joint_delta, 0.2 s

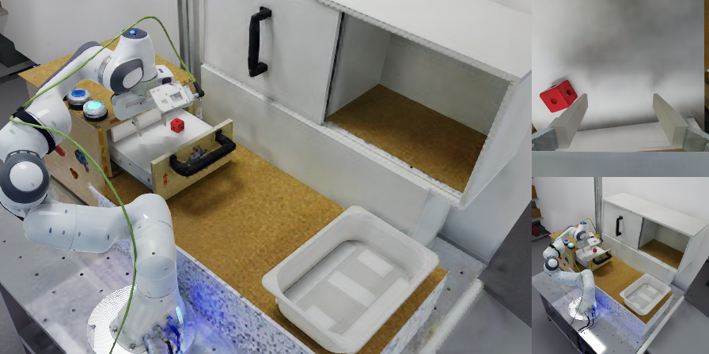R joints -35 -70 58 -130 55 87 -24, 341 -282 166, 5 -12 -99, 24 97 -10, 80. Camera -811 564 1182, 48 -59 -65, -75 -66 6

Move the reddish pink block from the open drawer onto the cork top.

R476548494533482491432500
